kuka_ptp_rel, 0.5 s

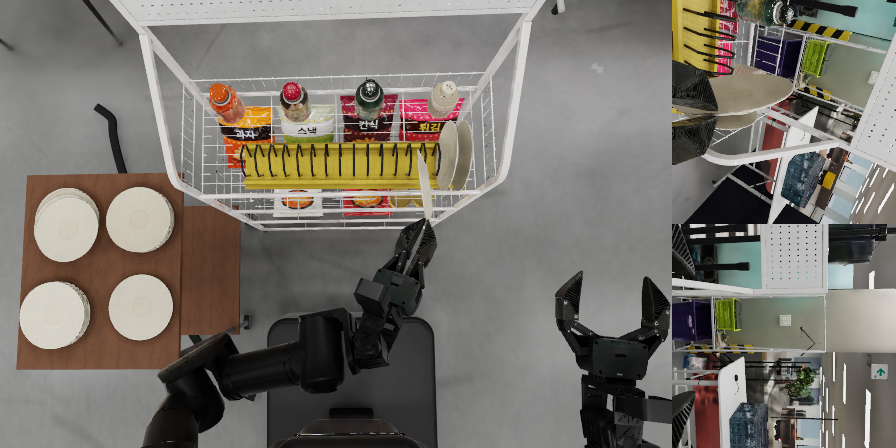R joints 85 -25 -43 -152 -48 -15 -10, 319 -410 365, 100 -10 -1, -10 -100 0, 94. L joints -13 17 -66 -124 48 13 60, 393 -144 228, 86 -42 -28, -30 -87 38, 3. Camera 313 -10 1097, 10 3 -99, -1 -100 -4

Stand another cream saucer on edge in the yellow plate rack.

L: PTP_REL {A1 -13.71, A2 0.42, A3 -12.67, A4 3.80, A5 8.22, A6 0.11, A7 8.25}
L: GRIP(0.0)
